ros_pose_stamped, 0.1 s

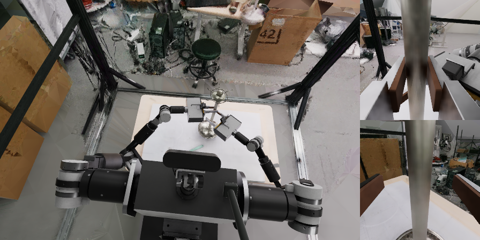R 513 -123 235, 64 76 -9, 77 -64 0, 74. L 511 -131 313, 18 -98 -9, -98 -18 0, 18. Camera -127 26 1352, 47 3 -88, 10 -99 2
right_pose: {position: {x: 0.5131, y: -0.1233, z: 0.2350}, orientation: {x: -0.669, y: -0.311, z: -0.612, w: 0.285}}
right_gripper: {position: 0.0740}
left_pose: {position: {x: 0.5111, y: -0.1306, z: 0.3128}, orientation: {x: 0.567, y: -0.471, z: 0.518, w: 0.433}}
left_gripper: {position: 0.0178}

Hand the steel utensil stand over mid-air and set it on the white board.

right_pose: {position: {x: 0.5131, y: -0.1234, z: 0.2352}, orientation: {x: -0.669, y: -0.311, z: -0.612, w: 0.284}}
right_gripper: {position: 0.0706}
left_pose: {position: {x: 0.5110, y: -0.1306, z: 0.3130}, orientation: {x: 0.568, y: -0.472, z: 0.518, w: 0.433}}
left_gripper: {position: 0.0000}
